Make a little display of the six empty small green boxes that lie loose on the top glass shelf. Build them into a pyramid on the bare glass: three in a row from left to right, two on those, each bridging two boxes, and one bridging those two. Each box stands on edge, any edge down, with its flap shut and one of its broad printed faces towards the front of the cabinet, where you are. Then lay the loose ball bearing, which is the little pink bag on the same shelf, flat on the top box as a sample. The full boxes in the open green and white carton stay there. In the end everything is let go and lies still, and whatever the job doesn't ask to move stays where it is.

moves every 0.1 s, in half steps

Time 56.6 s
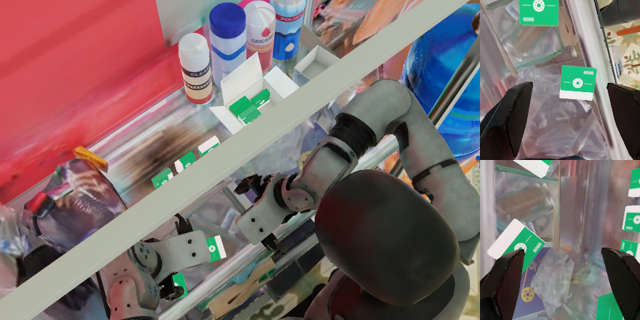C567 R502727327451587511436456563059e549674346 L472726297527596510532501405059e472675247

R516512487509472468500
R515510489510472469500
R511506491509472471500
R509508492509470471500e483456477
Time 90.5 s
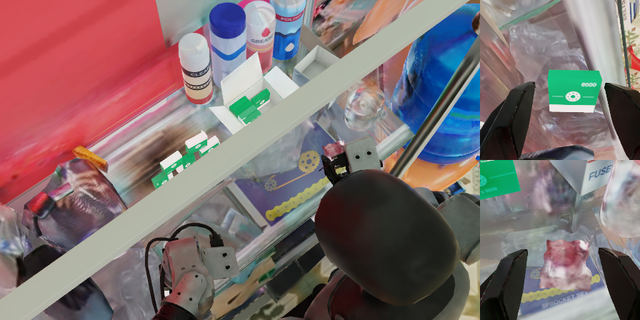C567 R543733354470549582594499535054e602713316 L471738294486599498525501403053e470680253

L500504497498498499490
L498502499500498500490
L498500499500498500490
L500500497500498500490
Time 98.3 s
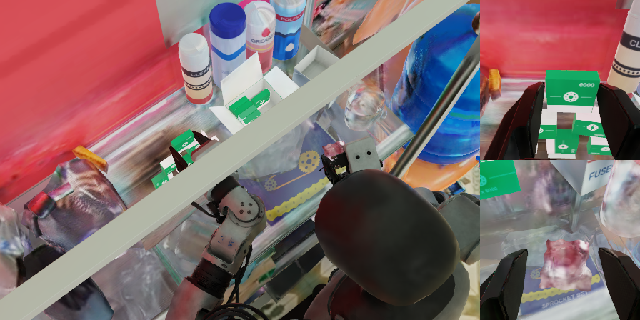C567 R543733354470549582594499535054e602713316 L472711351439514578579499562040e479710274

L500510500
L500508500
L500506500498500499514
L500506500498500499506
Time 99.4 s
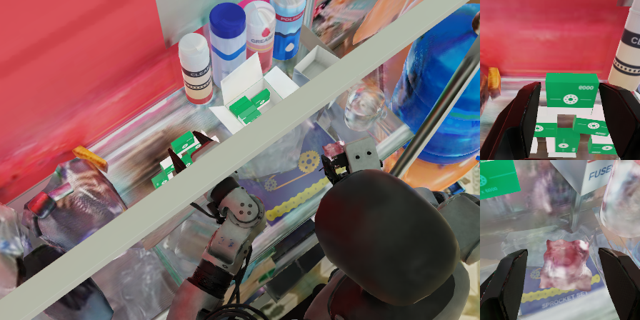C567 R543733354470549582594499535054e602713316 L472712351439514578579499562046e479711273

L516500482
L521500476
L521498473498506499500
L518496473498512499500
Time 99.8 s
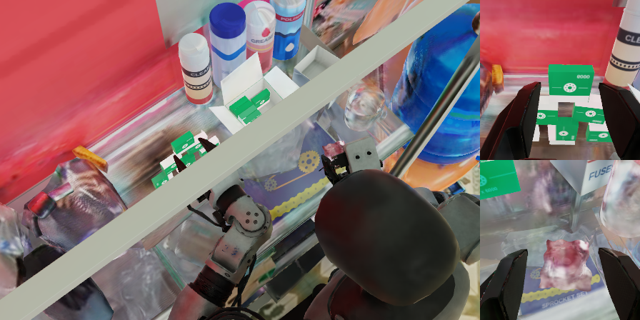C567 R543733354470549582594499535054e602713316 L475711347440514579579500561046e478710270

L509492474497528497500
L506486474495540496500
L499478473497546495500
L498472475497548492500e479444419
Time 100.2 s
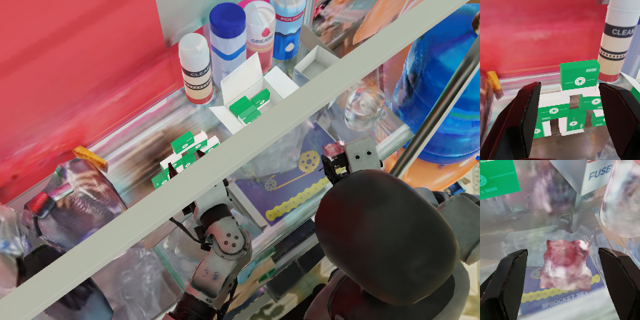C567 R543733354470549582594499535054e602713316 L474709341458517589591502542046e474703258

L486466473497548492500
L476458472497548492500
L462450470495546493500
L449448470494544492500
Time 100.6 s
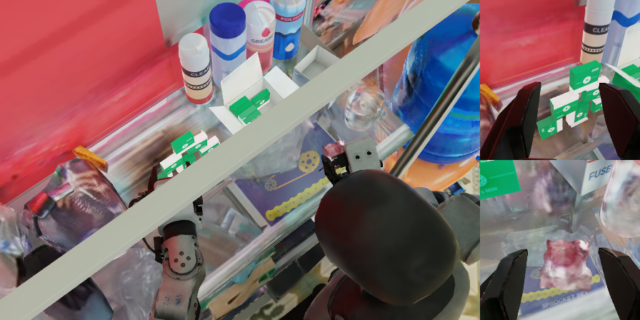C567 R543733354470549582594499535054e602713316 L469702336486522596599502514046e472689245

L464462480498526493500
L457468479497524492500
L456472478492526494500
L440470475491520498500
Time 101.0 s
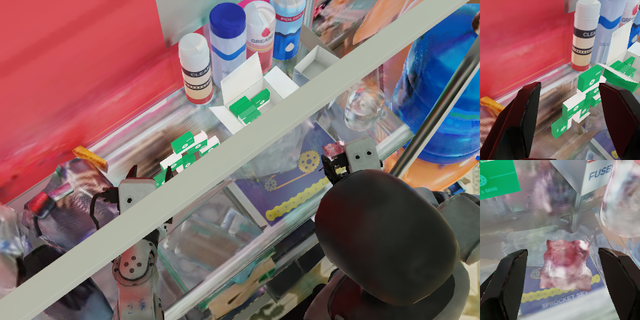C567 R543733354470549582594499535054e602714316 L463696333504525597600500495046e473682243

L450480478490518497500
L454490480488516498500
Re498504490 L459498481487512500500
Re498504490 L463504482487508500500
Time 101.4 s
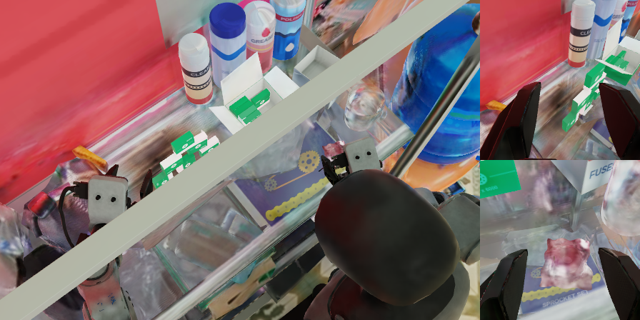C567 R543733354470549582594500534054e602714316 L457693331515530594599500484046e472681246

L469504484490506499500
R500496503 L472502487493506499500
R500496503 L481502489
L482506490494502498500
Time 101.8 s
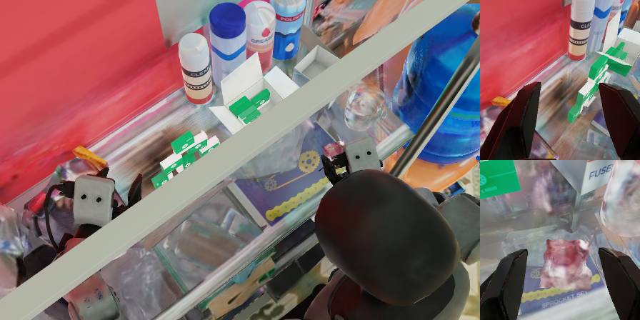C567 R543733354470549582594499534054e602714315 L454693329520534592598500479046e471682248

L485512493493504499500
L482512493492504501500
L485512493492502501500
L488506492
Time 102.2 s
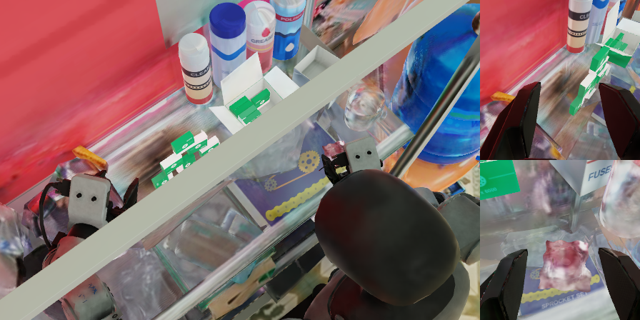C567 R543733354470549582594499534054e602714315 L452695329523538590597500475046e470682250

L491502495
L495500496
L494498498
L494498498
L494498498
L495496496
L497496497
L497496497
L494496498
L494496498
L494496498
L495496496
R501510508 L495496496
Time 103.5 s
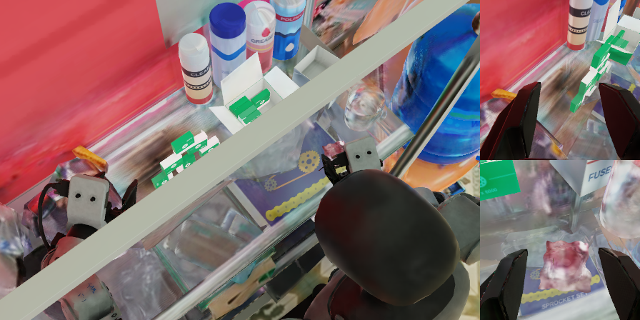C567 R542732354470548582594499535054e602714315 L452696328523539589597500475046e470682251

R501520517 L496496499
R503528515 L494496498
R504528511 L494496498
R503524505 L495496496
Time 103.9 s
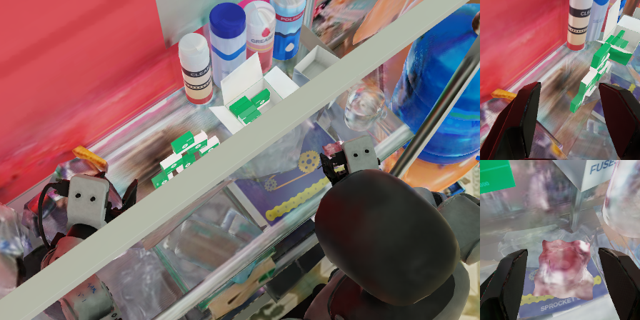C567 R543737357470549582594499535054e602714315 L452696328523539589597500475046e470682251

R502520501 L495496496
R503512500500500500495 L497496497
R501506498500500500495 L494496498
R501502498500500500494 L494498498
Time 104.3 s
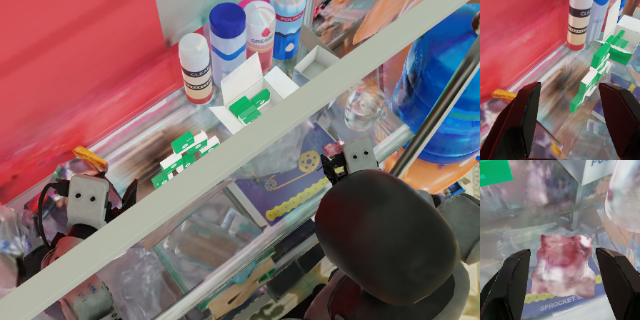C567 R543738357470549582594500535049e603714314 L452696328523539589597500475046e470682251

R501502498500500500494 L494496498
R501502498500500500494 L495496496
R501502498500500500494 L495498496
R500502500500502500494 L497498497
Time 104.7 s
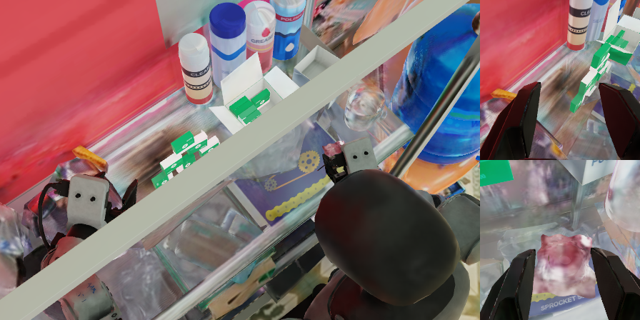C567 R543738357469549582594500535041e603714314 L452696328523539589597500475046e470682251

R502502501500502500494 L494496498
R503502500500500500494 L494496498
R502500501501500498494 L494496498
R502500501501500498494 L495496496
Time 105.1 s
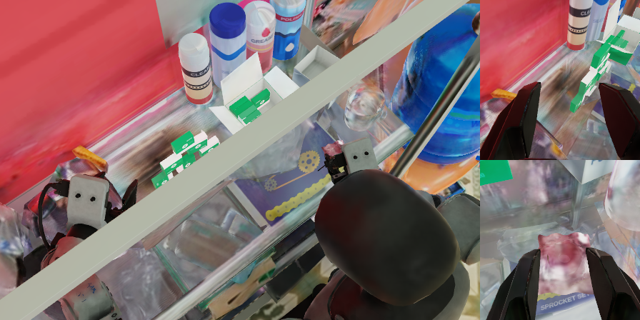C567 R543738357469549582594500535034e603714314 L452696328523539589597500475046e470682251

R500500500500500500494 L495496496
R500502500500500500495 L494496498
R500500500500502500495 L494496498
R490492494500498500507 L494496498
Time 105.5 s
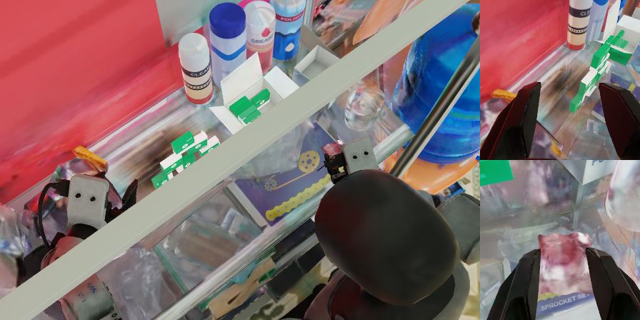C567 R542738357470549582594500535034e602714314 L452696328523539589597500475046e470682251

R478482486500492500500 L495496496
R479486485500492500500 L495498496
R491496489 L497496497
R500502494 L494496498
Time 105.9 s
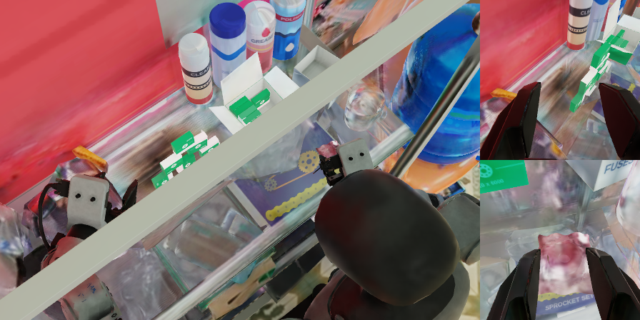C567 R540736355467548581592500538034e601715315 L452696328523539589597500475046e470682251

L494496498
L494496498
L494496498
L494496498
L496496499
L497496497
L496496499
L497496497
L494496498
L495494496
R475486489500486500500 L494496498
R449472480500470500500 L494496498
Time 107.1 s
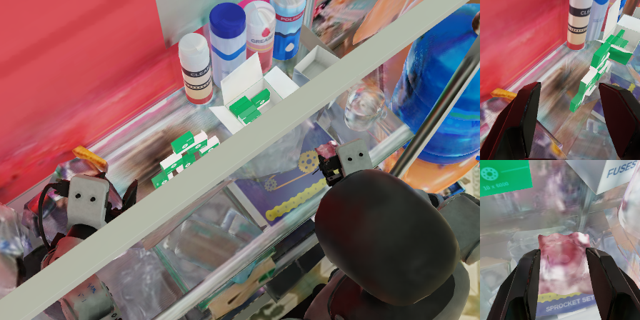C567 R537734354463547580591500542034e600715316 L452696328523539589597500475046e470682251

R454476480497472500500 L494494498
R454480477497474497500 L497496497
R447474476497472497500 L496496499
R443470478498472499500 L494496498
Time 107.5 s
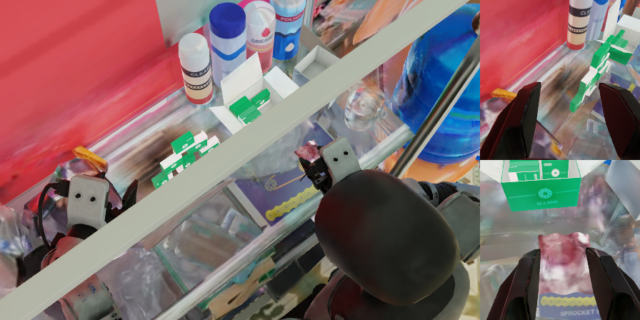C567 R528729351450546573582500557034e594716323 L452696328523539589597500475046e470682251

R443474475497472497500 L494496498
R439472479497472497500 L497496497
R437472481498472496500 L497496497
R439474485497472495500 L495496496
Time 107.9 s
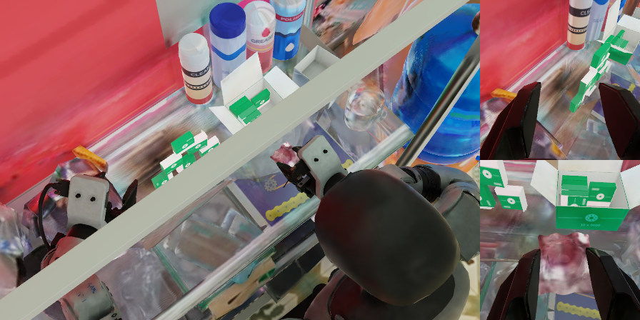C567 R516722347437546563571500571034e584715332 L452696328523539589597500475046e470682251

R436472485497470495500 L494496498
R439472488495472496500 L494496498
R430468490497468497500 L494496498
R420460492497464497500 L495496496
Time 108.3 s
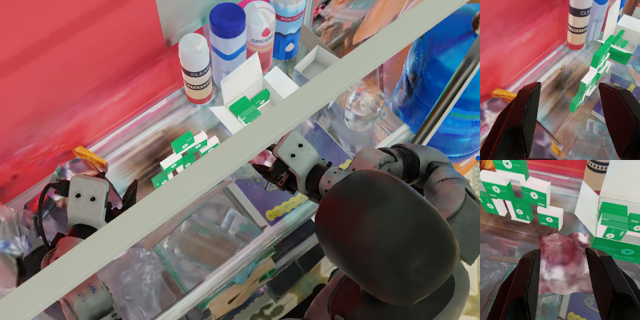C567 R504716344427547550556499583034e574710339 L452696328523539589597500475046e470682251

R413454497497460497500 L495496496
R416456500495458496500 L497496497
R423460508495458496500 L496496499
R427460514497460497500 L496496499
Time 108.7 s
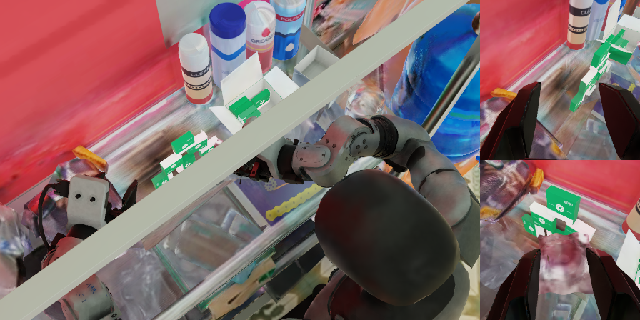C567 R489709343417549527530499595034e564700345 L452696328523539589597500476046e470682251

R432464521497460500500 L497496497
R440466528499464502500 L497496497
R460476526499478502500 L497496497
R468482522500490500500 L496494499
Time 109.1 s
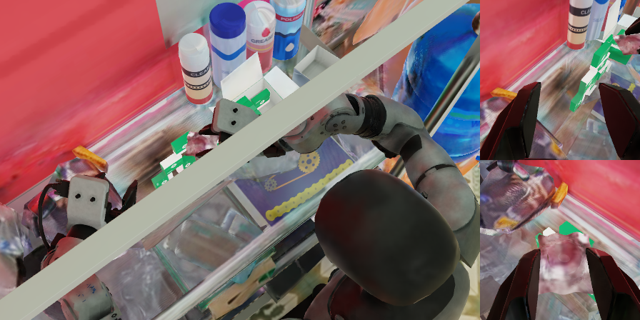C567 R480706345414550509511500599034e559693348 L452696328523539589597500476046e470682251

R468482520499494502500 L496494499
R466478518 L497496497
R470478519 L497498497
R478478513500500506500 L497498497
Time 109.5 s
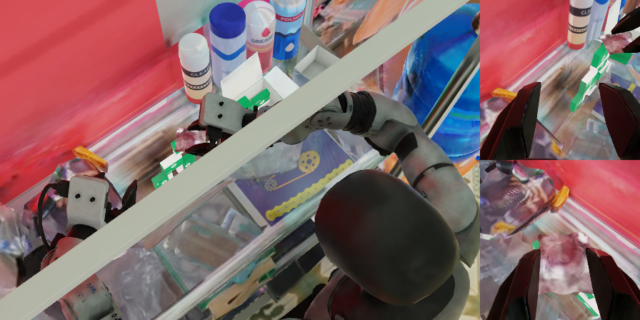C567 R476706347414551507508500600034e556690348 L452696328522539589597500476046e470682251

R481480513 L496496499
R480480512 L497496497
R477478512 L497496497
R477478512 L497496497
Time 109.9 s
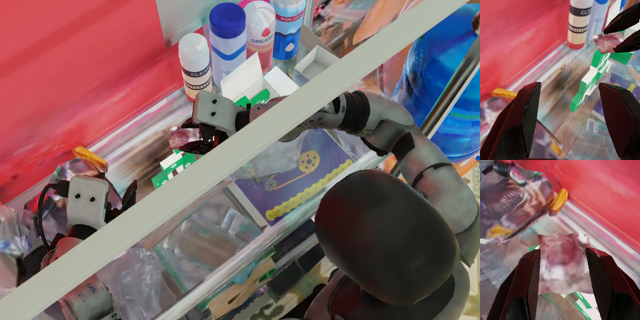C567 R473706348414551507508500600034e555690347 L452696328522539589597500476046e470682251

R481478510 L496494499
R488478508 L496496499
R490476505 L497496497
R492476503 L497498497
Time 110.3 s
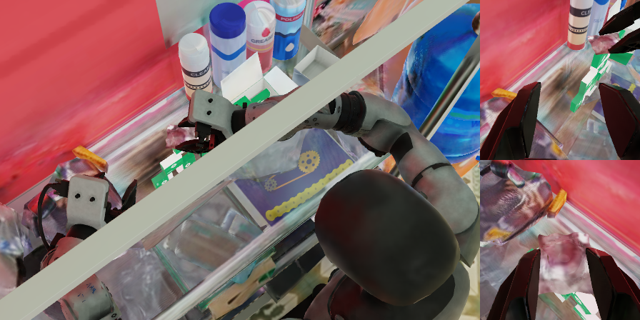C567 R472707349414551507508500600034e553689347 L452696328522539589597500476046e470682251

R493476505 L497496497
R493474505 L496496499
R493474505 L496496499
R493474505 L497496497
R493476505 L498496499
R493476505 L498496499
R493474505 L496494499
R495474503 L496494499
R495476503 L497494497
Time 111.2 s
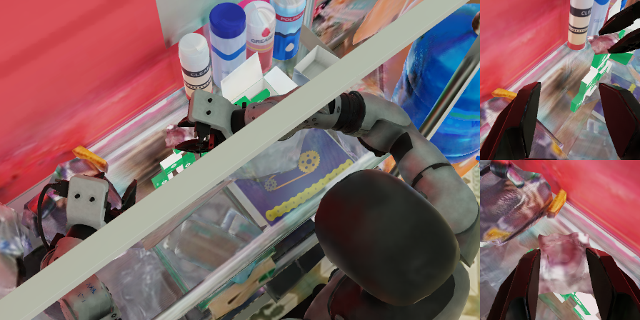C567 R472707349414551507508500600034e553689347 L452696328522539589597500476046e470682251

R495474503 L497498497
R495474503 L497498497
R495476503 L496496499
R495476503 L497496497
R495474503 L498496499
R495474503 L498496499
R495476503 L496496499
R495474503 L497496497
R495480506 L497496497
R496486507 L498496499
R496486507 L496496499
R496486507 L497496497
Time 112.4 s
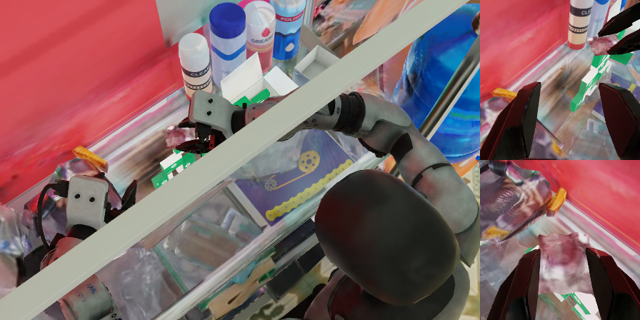C567 R472708349414551507508500600034e554690347 L452696328522539589597500476046e470682251

R495484506 L497496497
R495482506 L498496499
R495480506 L497496497
R495478506 L497496497
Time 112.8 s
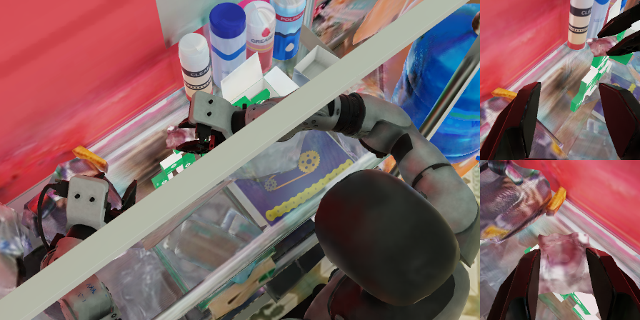C567 R472708349414550507508500600034e554690347 L452696328522539589597500476046e470682251

R495478506 L496496499
R495478506 L496496499
R495478506 L497496497
R495478506 L498498499
R496478507 L498496499
R495478506 L497496497
R496480505 L497496497
R496480505 L497496497
R496480505 L497496497
R496480505 L497496497
R496480505 L497496500
R496480505 L497496500
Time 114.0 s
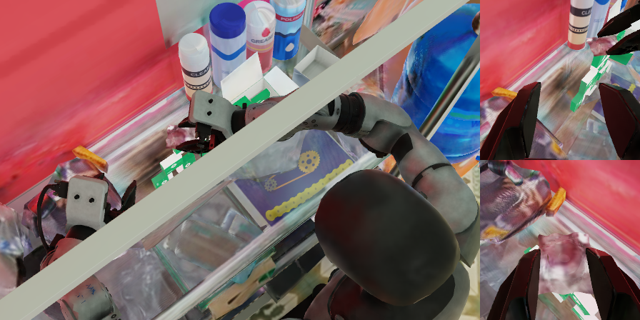C567 R472708350414550507508500600034e554690347 L452696328522539589597500476046e470682250

R496480505 L500496500
R497484503
R499492502
R500496500
